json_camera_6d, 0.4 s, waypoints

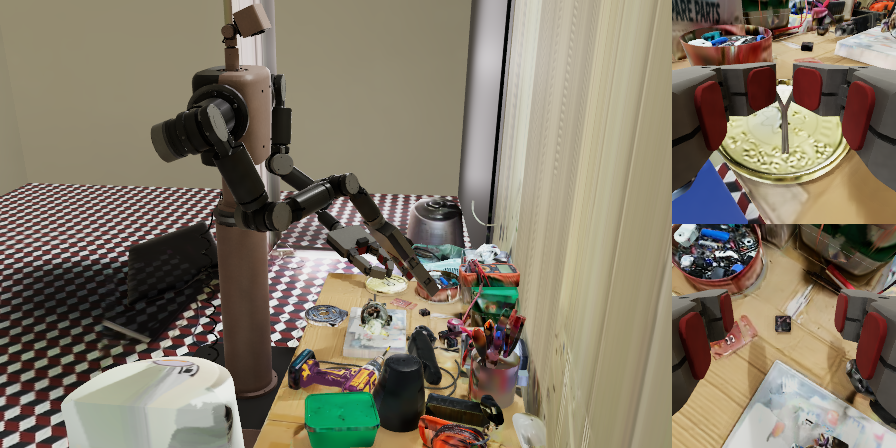R 258 177 1864, 53 68 50, 40 31 -86, 106. L 175 170 2082, 60 53 -60, -78 23 -58, 9. Camera 915, 0 -94 -34
{"right": {"position": [0.258, 0.177, 1.864], "rotation": [0.744, -0.659, 0.108, 0.403, 0.314, -0.860], "gripper": 0.106}, "left": {"position": [0.175, 0.170, 2.082], "rotation": [0.165, -0.815, -0.555, -0.784, 0.233, -0.576], "gripper": 0.009}}

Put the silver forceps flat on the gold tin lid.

{"right": {"position": [0.258, 0.177, 1.864], "rotation": [0.745, -0.659, 0.108, 0.402, 0.314, -0.860], "gripper": 0.105}, "left": {"position": [0.176, 0.183, 2.087], "rotation": [0.164, -0.815, -0.556, -0.783, 0.235, -0.576], "gripper": 0.008}}
